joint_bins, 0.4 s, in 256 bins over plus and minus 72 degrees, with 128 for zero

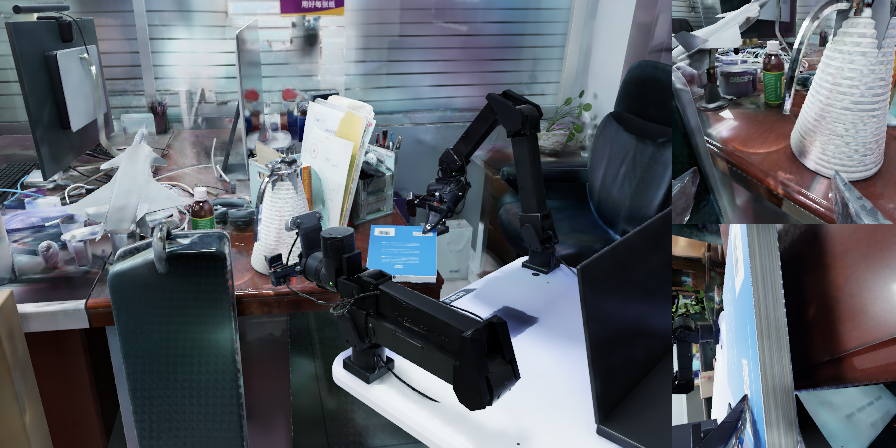R joints -3 105 55 -58 -59 -31, 250 -163 33, -13 87 -48, 21 -45 -87, 29. L joints -1 1 0 -2 3 0, 246 290 130, 99 -6 -10, -6 -100 0, 88. Camera -586 900 633, 69 -61 -39, -67 -74 0

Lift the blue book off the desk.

134 110 143 104 127 137 0 128 129 132 124 136 113 255
